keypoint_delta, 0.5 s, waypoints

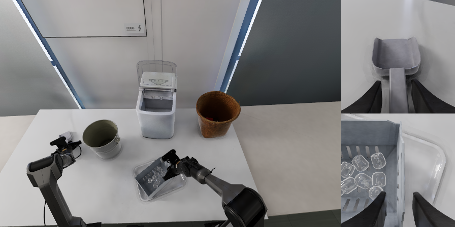R 24 844 335, -30 90 32, 74 1 67, 30. L -637 913 518, -51 46 72, 82 1 57, 35. Camera 939, 1 76 65, 100 -2 0

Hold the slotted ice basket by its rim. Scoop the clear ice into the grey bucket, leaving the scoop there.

R500501500522500520478500480 L501501500473500480530500521
